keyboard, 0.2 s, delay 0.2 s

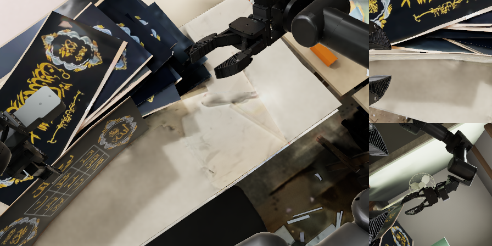R 42 642 296, -78 -13 -62, -59 51 63, 80. L -301 715 87, 6 100 -6, 73 -8 -68, 39. Camera 1021, 0 97 25, 100 0 0

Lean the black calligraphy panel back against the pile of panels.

L> r1
